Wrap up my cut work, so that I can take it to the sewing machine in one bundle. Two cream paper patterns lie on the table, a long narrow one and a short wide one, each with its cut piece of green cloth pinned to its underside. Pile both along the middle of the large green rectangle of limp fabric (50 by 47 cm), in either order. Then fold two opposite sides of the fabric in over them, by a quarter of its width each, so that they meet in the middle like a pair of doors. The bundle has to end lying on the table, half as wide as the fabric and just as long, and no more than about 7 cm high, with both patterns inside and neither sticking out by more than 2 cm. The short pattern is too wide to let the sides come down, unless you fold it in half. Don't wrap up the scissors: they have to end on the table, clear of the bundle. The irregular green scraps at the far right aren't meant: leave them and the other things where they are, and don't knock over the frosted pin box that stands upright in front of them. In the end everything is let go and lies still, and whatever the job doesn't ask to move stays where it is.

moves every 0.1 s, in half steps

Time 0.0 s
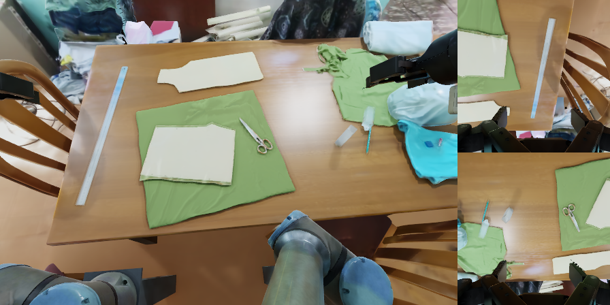C564 R585588333496588547400499494087 L400590320495589546401499490087

R491510504497498499492
R484518508497496499492
R464542518492492497483
R451556524489488496491
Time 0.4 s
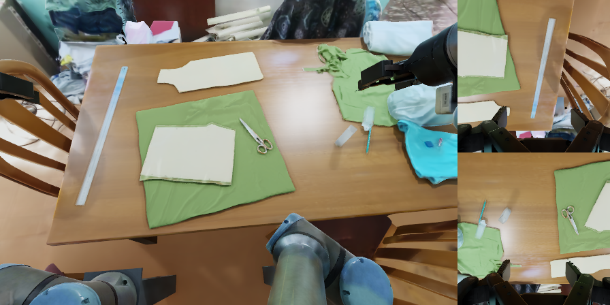C564 R581592335496590544400500491075 L400590320495589546401499490087

R430582534484482494483
R423592538484480494492
R416606541481478494484
R416606541481480494491
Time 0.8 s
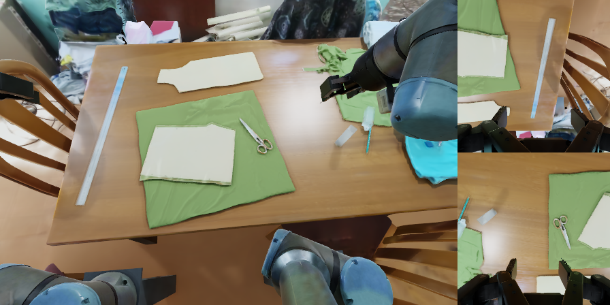C564 R567609342495594533402502478058 L400590320495589546401499490087

R416610541481478494483
R416612539481478494491
R420614537481478494483
R424616535481480494492
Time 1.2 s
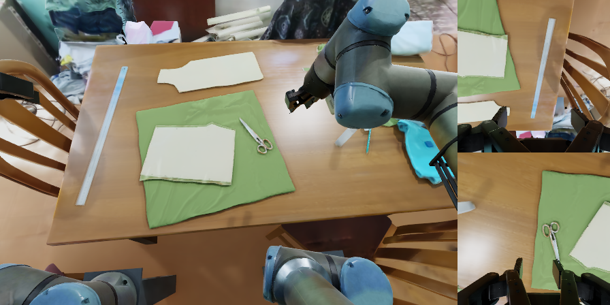C564 R554627348495597523406503466046 L400590320495589546401499490087

R428618535481478494483
R429620532481478494492
R434620533483478493490
R439620530483478493500
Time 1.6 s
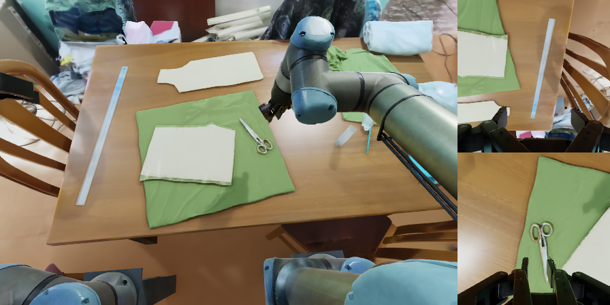C564 R539652355497600509412502452028 L400590320495589546401499490087

R451608524483482493500
R460596519486484494500
R475566512491490495500
R484548508495492498500
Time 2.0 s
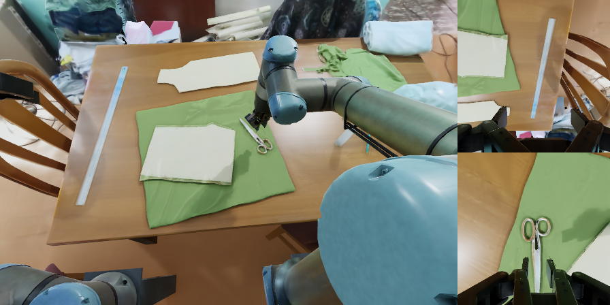C564 R533668358500600501417501444028 L400590320495589546401499490087

R493520504
R497510504
hold
hold
R499512503
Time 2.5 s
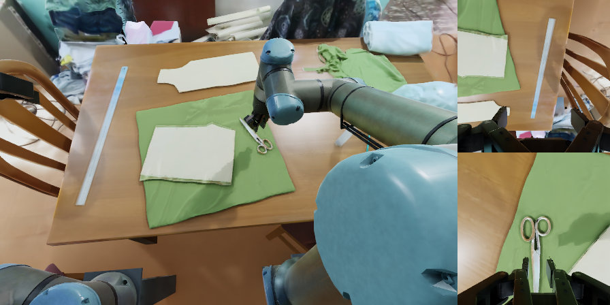C564 R532670358500600500418500443028 L400590320495589546401499490087

R499524503
R500552500
R502570499500498500500
R501570497
